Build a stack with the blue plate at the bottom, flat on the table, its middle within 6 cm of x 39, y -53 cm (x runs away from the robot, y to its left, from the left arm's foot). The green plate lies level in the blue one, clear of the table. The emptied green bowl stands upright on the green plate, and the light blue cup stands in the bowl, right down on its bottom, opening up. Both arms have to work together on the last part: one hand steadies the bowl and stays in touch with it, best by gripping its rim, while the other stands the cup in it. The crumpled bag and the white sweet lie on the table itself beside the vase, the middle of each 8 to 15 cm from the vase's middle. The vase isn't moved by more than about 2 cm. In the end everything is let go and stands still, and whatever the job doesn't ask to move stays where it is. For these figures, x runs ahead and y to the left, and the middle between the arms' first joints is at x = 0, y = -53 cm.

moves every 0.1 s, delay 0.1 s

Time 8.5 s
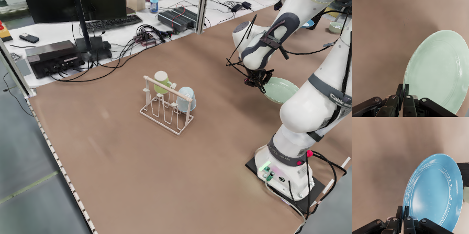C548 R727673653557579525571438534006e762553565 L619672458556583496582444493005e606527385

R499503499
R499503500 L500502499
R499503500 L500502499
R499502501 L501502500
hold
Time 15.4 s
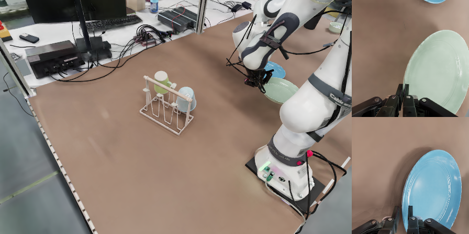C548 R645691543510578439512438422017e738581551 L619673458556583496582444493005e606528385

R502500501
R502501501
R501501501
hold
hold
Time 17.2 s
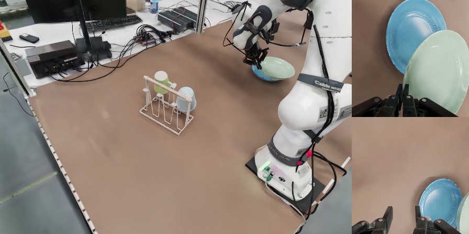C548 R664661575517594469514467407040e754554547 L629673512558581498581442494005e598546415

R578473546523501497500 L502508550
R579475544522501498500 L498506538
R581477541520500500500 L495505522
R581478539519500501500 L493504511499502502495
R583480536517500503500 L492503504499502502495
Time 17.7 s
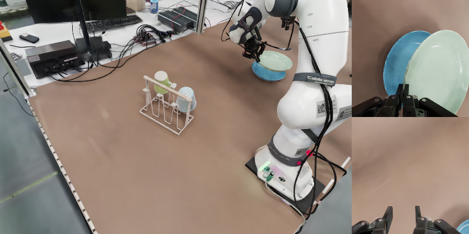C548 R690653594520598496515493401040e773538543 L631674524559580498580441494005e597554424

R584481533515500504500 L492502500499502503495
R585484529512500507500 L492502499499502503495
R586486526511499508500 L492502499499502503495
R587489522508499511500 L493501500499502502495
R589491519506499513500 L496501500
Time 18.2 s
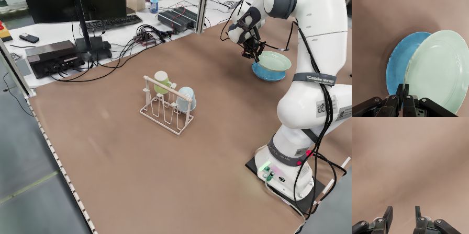C548 R725649610514598515519513403040e805528541 L629674524558582497581442493005e596555425

R590494514503498515500 L498501501
R591496511500498517500
R590499510498497518500
R589501512496497518500
R587502519496498517500
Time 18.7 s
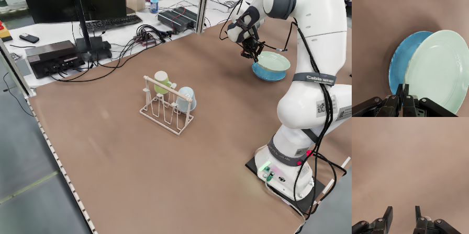C548 R756652614499599514520514403040e833528537 L628675524557582496581442493005e596555425

R585502526497500515500
R582502537497503512500
R581503546498505510500
R579505556498507507500
R579506564498508505500
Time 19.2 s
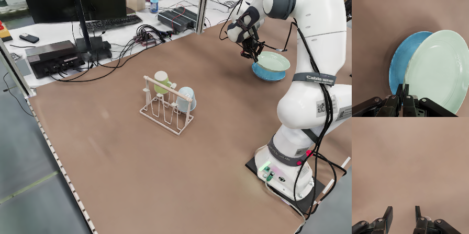C548 R785657623482598508518511402040e852535531 L628675524557582496581442493005e596555425

R578506573497510502500
R577508580496512500500
R573508585496512496500
R570506588497513493500
R568503592498513491500
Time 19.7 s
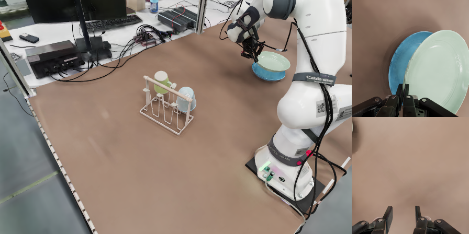C548 R808665642474597503507505400040e852536543 L629675524558582496581442493005e596555425

R567498594499514491500
R564494595499514492500
R561492593498515495500
R554492585498515497500
R547494578498514498500
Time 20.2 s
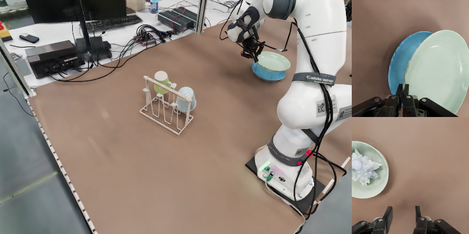C548 R827670670485599501494500400040e848542566 L629675524558582496581442493005e596555425

R539495566499512499500
R534493557500511500500
R528487545502508499500
R524481536503507498500
R522476530503506497500
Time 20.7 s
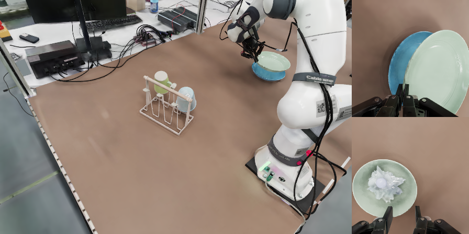C548 R831675679483599499488497401040e853550575 L629675524558582496581442493005e596555425

R521474526503505497500
R521473525503505497500
R521474525503505497500
R519476523503504497500
R515481519503503498500
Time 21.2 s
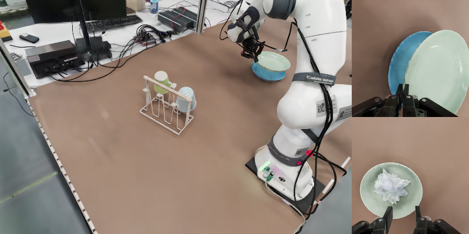C548 R835671684485599500484498401040e853551576 L629675524558582496581442493005e596555425

R509487512502502499500
R504494506
R500498501
R498500499
R498501498
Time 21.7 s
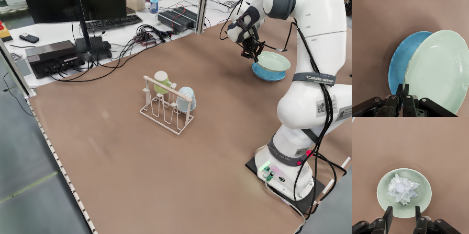C548 R837668686486599502483499401040e853551576 L629675524558582496581442493005e596555425

R498501498
R498501498
R499501498
R499501498
R499501498
R499501498
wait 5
R506507503501500499500 L501507501500500503495
R510514505501500498500 L502515504500500505495
R515524508500500497500 L502520504501500506495
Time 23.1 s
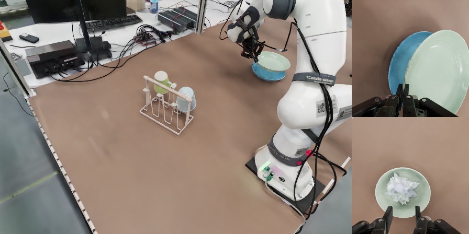C548 R837669686487599501483499401040e853552576 L628675524557582496582443493005e596556425

R518533511 L504525505501500506495
R514536512 L504528505501500504495
R509534514501500499500 L503529504500500503495
R504528514 L500529505
R502522513 L499528505
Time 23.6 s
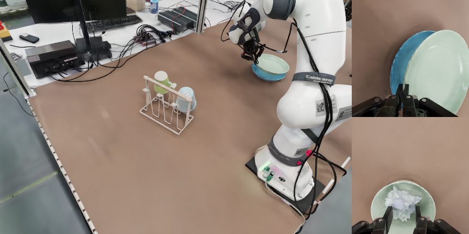C548 R842680686488599501484499401040e856556579 L629680524555584496584445494005e597557426

R502516512 L499523506
R504513511 L499518507
R505511511 L499514507
R505511510 L499511508501501502495
R504509510 L499511508501501502514
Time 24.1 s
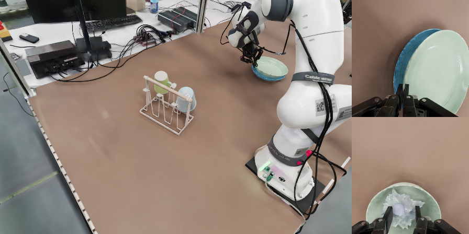C548 R841684686488599501484499401040e857559581 L629682524554584496584445494005e597558427

R504507510 L500511508501501502508
R504505510 L500511507501501502508
R504504511 L501509506
R504503509 L501506504
R502502507 L500503502
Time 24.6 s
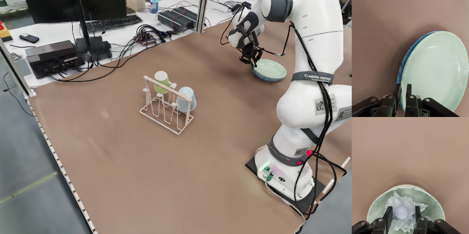C548 R842686688489599502484500401040e857560582 L629685525553585496585447493013e598560429

R501501504
L499500499
L499499498
R501499498 L499499498
R500499498 L500499498
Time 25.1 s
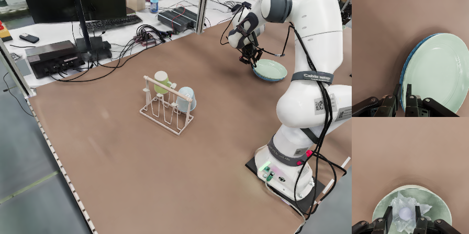C548 R842686689489599502483500401040e856561583 L629686526553585497585447493013e598561429

R500499498 L500499498
R500499498 L500499498
R500499498 L500499498
R500499498 L500499498
R500499498 L500499498
R500499498 L500499498
R500499498 L500499498
R500499498 L500499498
R500499498 L500499498
R500499498 L500499498
R500499498 L500499498
R500499498 L500499498
R500499498 L500499498
R500499498 L500499498
R499499498 L500499498
R499499498 L500499498
R499499498 L500499498
L500499498
L500499498
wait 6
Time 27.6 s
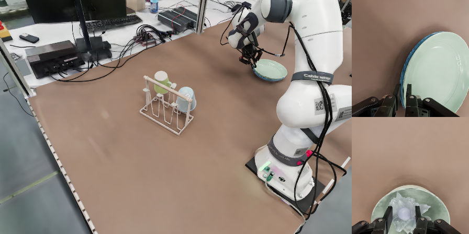C548 R842686689489599502484500401040e857561583 L629686525553585496585447493013e598560429

hold
L500499502
L499499502
R500501500500500500460 L499499502
R500501500500500500460 L499499502
R500501500500500500462
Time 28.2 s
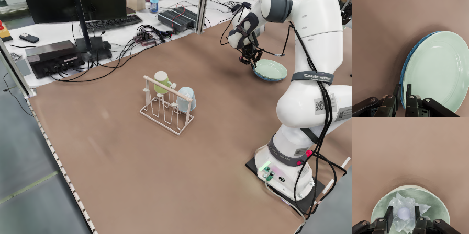C548 R842686688489599502483500401022e856560583 L629685525553585496585447493013e598560429

R500501500500500500478
R500501500500500500479
R500500501500500500479
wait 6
R500494501
R500487501
R500478501
R500471500
R499471500
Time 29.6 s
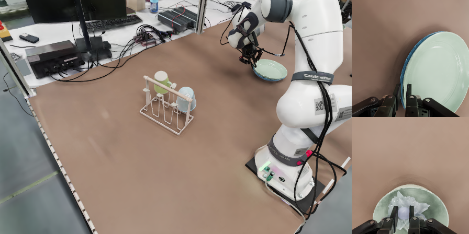C548 R843682689490599502484501401021e856559582 L629685525553585496585447493013e598560429

R498474499
R497483498
R495491498499501503490
R493496498499501504490
R492498498499501504490
